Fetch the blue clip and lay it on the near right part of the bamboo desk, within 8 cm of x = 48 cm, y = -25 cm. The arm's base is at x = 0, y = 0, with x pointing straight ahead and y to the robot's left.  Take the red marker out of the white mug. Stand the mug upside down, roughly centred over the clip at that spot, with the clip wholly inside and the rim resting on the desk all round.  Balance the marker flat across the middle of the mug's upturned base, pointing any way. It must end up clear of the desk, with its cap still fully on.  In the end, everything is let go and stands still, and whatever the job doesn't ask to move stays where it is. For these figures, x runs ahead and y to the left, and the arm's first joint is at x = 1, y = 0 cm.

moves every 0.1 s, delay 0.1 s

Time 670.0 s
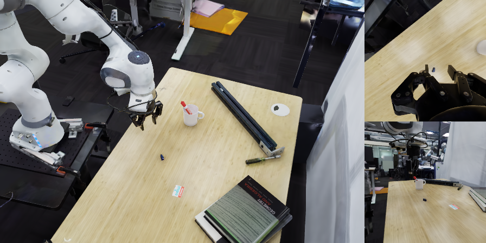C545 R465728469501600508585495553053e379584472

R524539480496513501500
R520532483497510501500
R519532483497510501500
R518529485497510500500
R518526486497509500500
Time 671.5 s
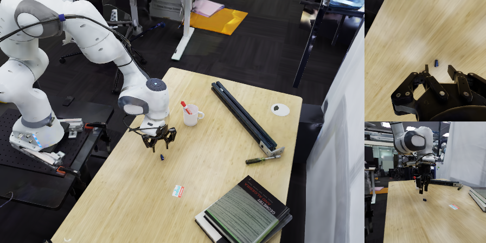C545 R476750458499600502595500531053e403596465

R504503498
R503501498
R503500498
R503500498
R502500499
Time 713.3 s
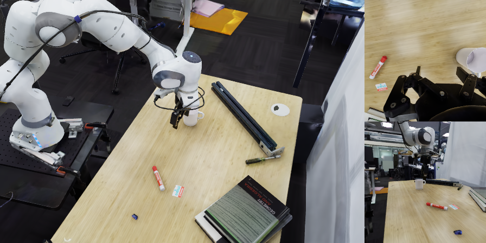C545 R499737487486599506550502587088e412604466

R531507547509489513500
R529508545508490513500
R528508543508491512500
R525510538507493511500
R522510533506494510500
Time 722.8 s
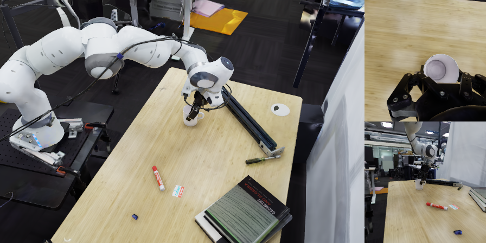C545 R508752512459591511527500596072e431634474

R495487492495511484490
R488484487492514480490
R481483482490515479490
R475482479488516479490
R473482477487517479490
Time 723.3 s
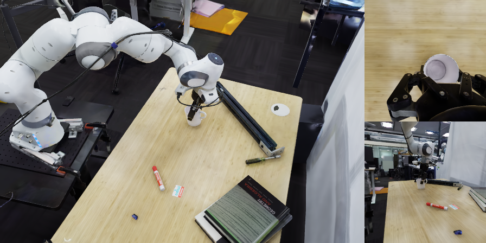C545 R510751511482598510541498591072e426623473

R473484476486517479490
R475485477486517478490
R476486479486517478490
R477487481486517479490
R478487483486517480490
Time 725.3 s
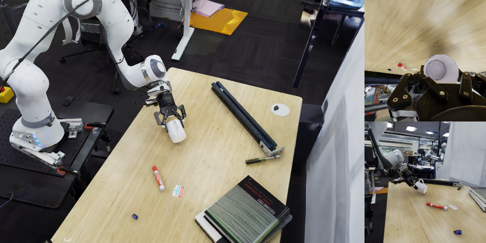C545 R492753485530559425592502538072e407617519

R501502496492507495490
R501503499493506495490
R500504500493506496490
R500504500493506496490
R500505502495505497490e497520518
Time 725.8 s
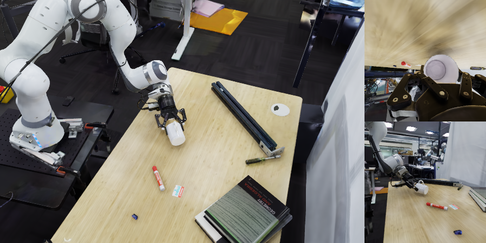C545 R492754483526549417595502531072e408624524

R500505503496504497490e496517516
R501502503497502498490
R501499503
R501499503
R500498502
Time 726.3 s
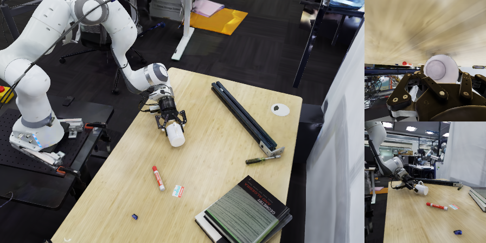C545 R492756483525545414596502529072e408628527

R500498502
R500498502
R500499502
hold
hold
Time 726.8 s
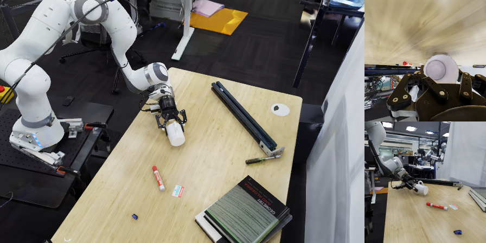C545 R492756483525545414596500528072e407628528

hold
hold
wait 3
R500500501501500500516
R500500501501500500516
R500500501501500500516
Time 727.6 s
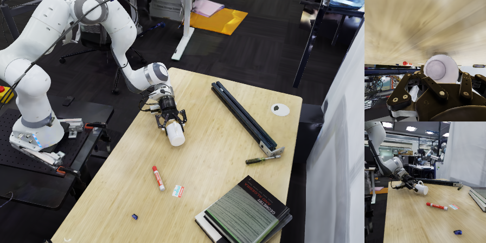C545 R492756483525545414596500528078e407629528

R500500501501500500510
R499501501
hold
hold
hold
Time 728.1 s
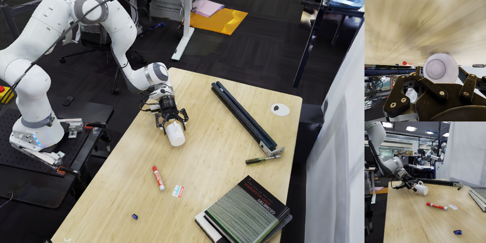C545 R492756483525545414596500528088e407628528

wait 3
R498500500504500502500
R498500500508500503500
R497499499515500505500
R497496497521501507500
R496493496525501508500
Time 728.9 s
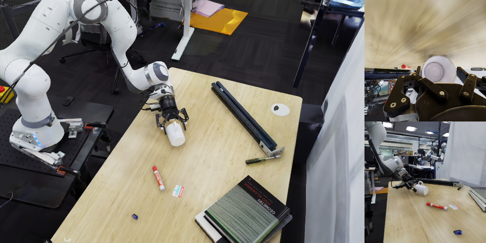C545 R493757485525555420596500529088e408625524

R494491496527501509500
R492490498527501509500
R490491501527501510500
R489491503527501510500
R490491504527500509500
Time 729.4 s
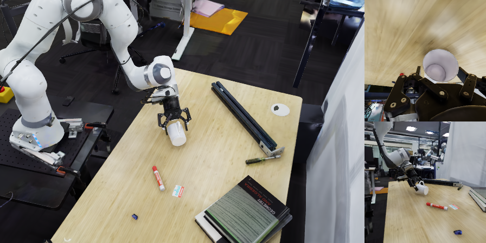C545 R494756484517580442596500528088e410613508

R491491502527500509500
R491492501527500509500
R491494500526500509500
R492496500526499508500
R493497500526499508500
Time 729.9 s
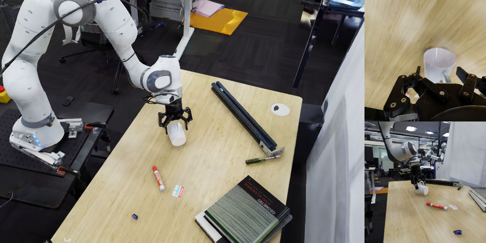C545 R493754484507596473596500527088e412606490

R493499499526499508500
R493500499526499508500
R494501499526500508500
R494502500526500508500
R495504501526499509500
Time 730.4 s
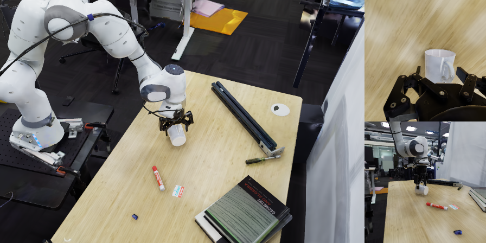C545 R492753483500600506596499527088e413605471

R497507503526499510500
R501510505527499510500
R503512506528500510500
R505512506528500510500
R506512506529500510500
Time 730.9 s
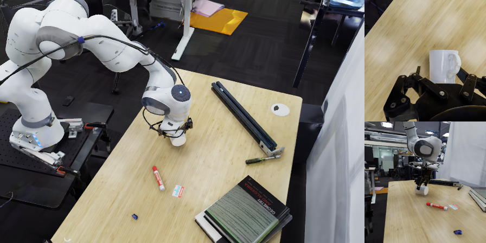C545 R490754482490593536596500528088e414610454

R506511506529500510500
R506511506529501509500
R507511506529501509500
R507509506524501508500e514545471
R507507506519501506500e512539479
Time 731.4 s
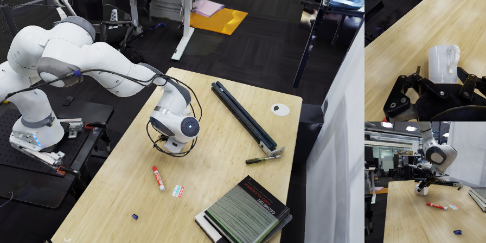C545 R490756481481575563596500529088e417621442

R507505506512501504500
R505503506507500503500
R503500505505500503500
R501499505504500503500
R500499504503501503500
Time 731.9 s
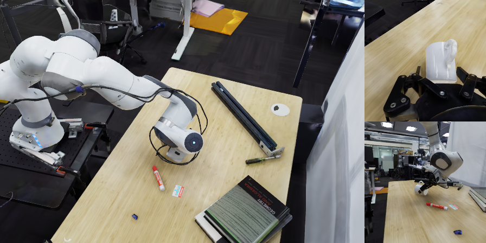C545 R492757482480569569596499529088e419627438

R500501502502501503500
R500502501
R500502501
hold
hold
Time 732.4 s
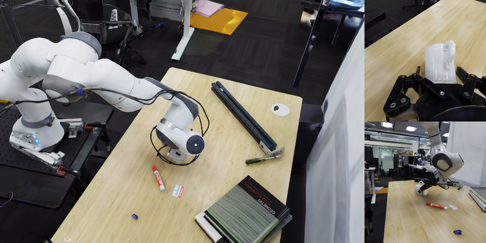C545 R492758483479567571596500528088e419629437

hold
hold
hold
hold
hold
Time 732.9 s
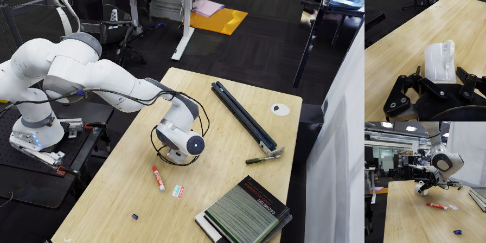C545 R492758483479567571596501527088e420629437

R499499499500499500460
R499499499500499500460
R499500499500499500460
R499500499499500499460
R499500499499500499460
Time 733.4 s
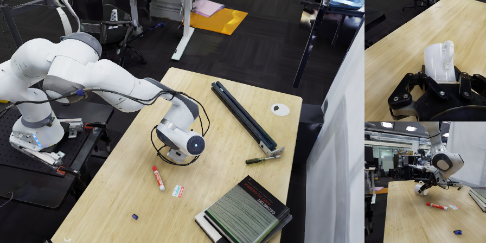C545 R492757483479567571596501527068e420629437

R499500499499500499460
R499500499499500499460
hold
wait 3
R499496498498500499490
R498491498496501499490
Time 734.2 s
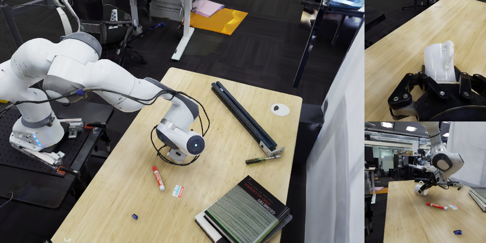C545 R492757483480568571596500527068e419627438

R496482490490504497490
R492472484485507497490
R487465476480510497490
R482461470478512497490
R477463463476513498490
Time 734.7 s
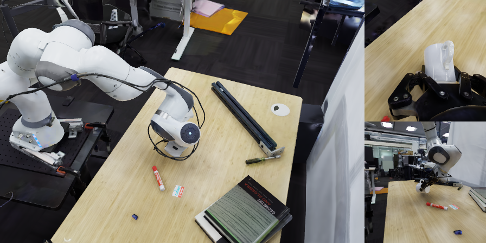C545 R493751477489580559598499520068e414616442

R474468459475514498490
R473476456475513499490
R473482455476513500490
R478487466482510500490
R480491466483509500490
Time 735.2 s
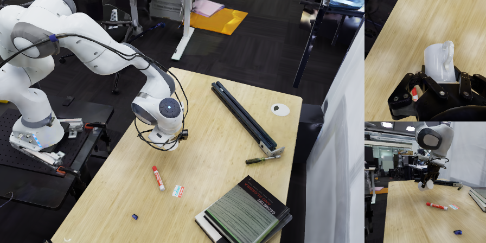C545 R485743461499594535600500504068e403600451

R482494464483509501490
R485496466484508501490
R485495464484509501490
R484495462483510501490
R486495466484509501490
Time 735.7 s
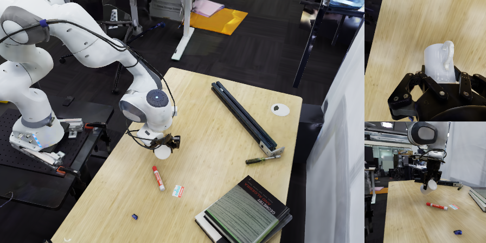C545 R478742446501599515600500494068e398595456

R485494464484509502490
R485494463483509502490
R487494466484509502490
R487495464484509503490
R486495462483510503490
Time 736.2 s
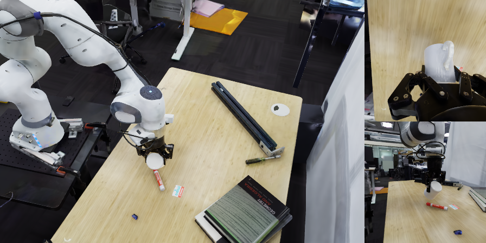C545 R472741432498600494599501484068e396593460

R488496465485509503490
R487496462484509503490
R487496459483509504490
R488496462484508504490
R486498460484509506490
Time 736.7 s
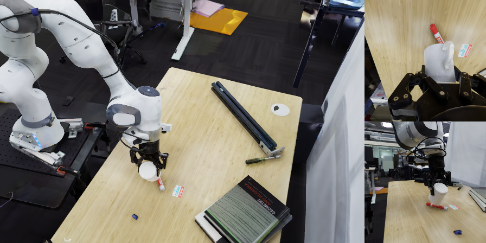C545 R466740418494596474596499473068e396593461

R486500457483510507490
R489501460484509507490e519511508
R491504456482509508490e526516509
R493507452481510509490
R496508457482508508490
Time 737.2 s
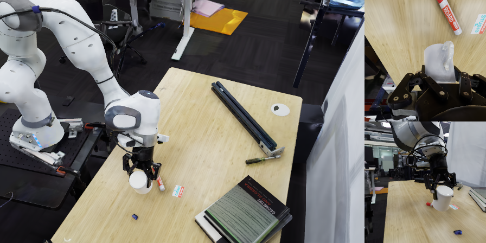C545 R458740405484590460592500462068e399594463

R497510454481508509490
R496511453481508510490
R497510455482508509490
R501513460484506508490
R503514466486505507490
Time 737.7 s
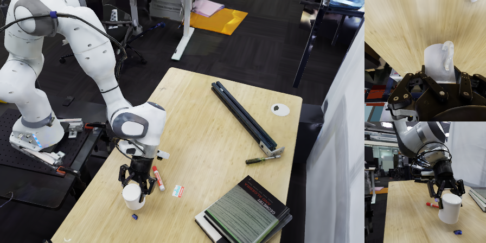C545 R453744393471580448588500452068e407600464

R504513472487503507490
R505511476489502506490
R507510481491501505490
R508508484493501504490
R509507486494500504490
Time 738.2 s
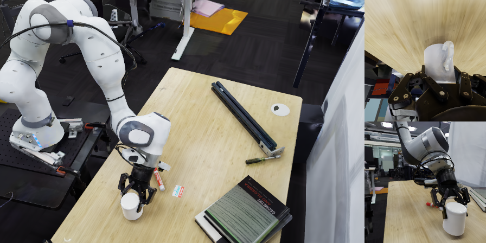C545 R451749389466575444586500449068e414606465

R508507488494500503490
R508506489494500503490
R507506490495500503490
R508505490495499503490
R508503490496499503490
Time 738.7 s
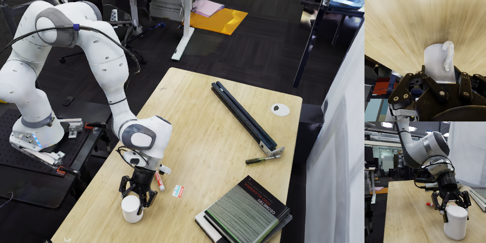C545 R451752388465574443586500448068e416609465

R508501491496499502490
R508500491496499502490
R508500491496499502490
R508500491496499502490
R506500492496499502490
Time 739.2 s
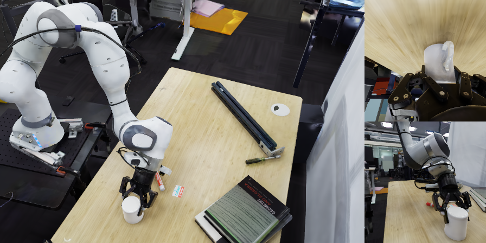C545 R452752387465573442586500449068e417610465

R504500494497500502490
R502500496
R500500498
hold
R498499501
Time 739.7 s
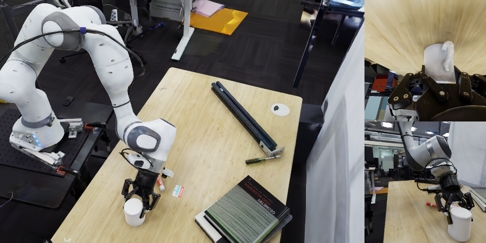C545 R454753385464571439586500449068e419612465

R498498501
R499499502
R499499502
R499499502
R499499502
R499499502
R499499502
R499499502
R499499502
R499499502
R499499502
R499499502
R499499502
R498499502
R498500502
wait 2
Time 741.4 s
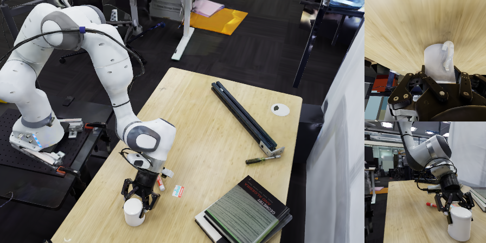C545 R453752385464571440586500449068e419612465

hold
hold
hold
R501500500500500500520
R501500500500500500520
R501500500500500500520
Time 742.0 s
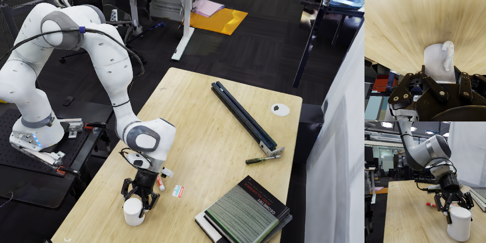C545 R453752386464571440586500448075e418611465

R501500499500500500514
R500501499500500500505
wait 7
R503495505
R506489511
R513477521501499500500
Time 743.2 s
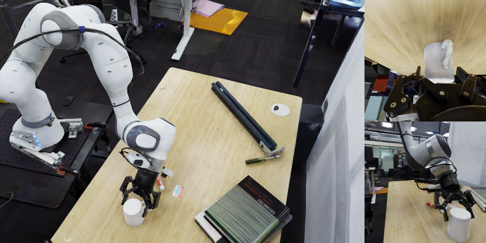C545 R454752386463571440586500448088e417610466

R519466530
R521467535505493498500
R519472536508489496500
R513483534512484494500
R509492531516481493500
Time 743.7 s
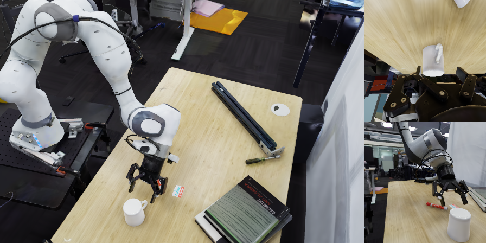C545 R462743397470575441589501455088e412604468

R508498529518478493500
R508500529519477493500
R509500529519477494500
R510499529519476495500
R511499530519476496500
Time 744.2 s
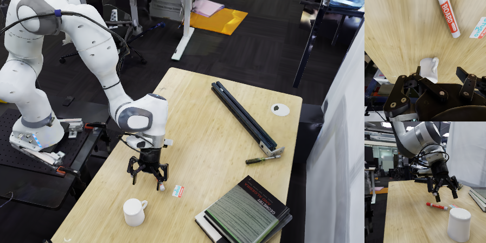C545 R466745408489588454598502480088e405598465

R511499530520477497500
R512500531520477498500
R512500530520477498500
R512500528519478499500
R510499525517480500500
